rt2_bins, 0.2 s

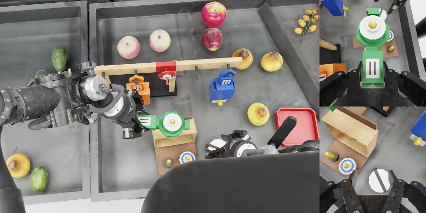R 297 -129 119, 36 31 -88, 64 -76 -1, 66. L 345 88 215, -2 -43 -90, -100 5 0, 39. Camera 101 48 1053, 33 0 -94, -1 -100 0

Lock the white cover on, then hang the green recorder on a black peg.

0 126 119 116 128 127 123 61 128 128 128 128 128 128 255
